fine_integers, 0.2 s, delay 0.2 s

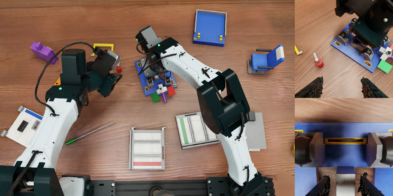R 435 7 29, 25 6 -97, 27 -96 1, 29. L 360 141 164, 54 -52 -66, -65 -76 6, 38. Camera 18 46 899, 33 -1 -95, -3 -100 0
43497,747,2938,-30628,-4200,-4020,2888,35969,14146,16415,24420,-8737,10720,3782

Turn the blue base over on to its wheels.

43511,707,2938,-30646,-4197,-4029,708,35972,14146,16416,24413,-8742,10743,3854
